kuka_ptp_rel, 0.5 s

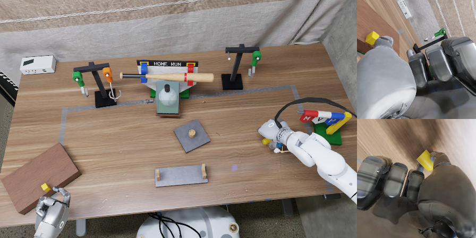R joints -57 -68 -20 -111 -46 -1 36, 504 -338 30, 4 -33 -94, -98 -17 2, 22, tips -48 -144 238, -45 -174 238, -21 -138 141, 0 -139 138, 20 -145 131. L joints 113 27 -34 -120 146 4 33, 371 458 137, 84 51 -16, 53 -83 15, 37, tips -54 137 236, -52 183 236, -21 140 139, 0 142 135, 20 148 127. Camera 115 69 1030, 47 -6 -88, -13 -99 0

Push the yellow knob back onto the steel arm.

R: PTP_REL {A1 -18.80, A2 3.56, A3 12.50, A4 -10.64, A5 -11.70, A6 -21.19, A7 -10.05}
R: GRIP(0.0)
L: GRIP(39.6)
